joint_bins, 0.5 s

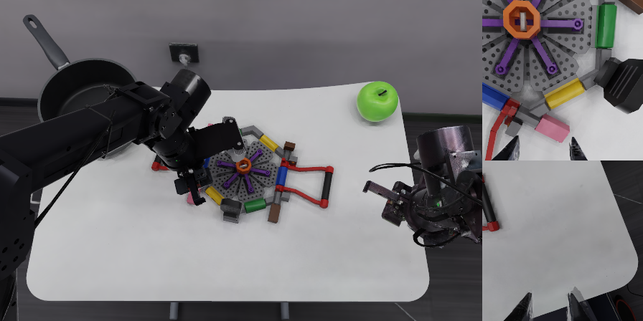R joints 8 71 49 -54 1 34, 240 -275 153, 21 2 -98, -43 -89 -11, 23. L joints -32 118 86 -46 11 40, 344 48 79, 0 -27 -96, -95 -28 8, 32. Camera 19 -13 841, 42 -2 -91, 0 -100 2

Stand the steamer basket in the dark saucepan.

128 128 128 128 128 128 70 124 119 116 134 148 173 95
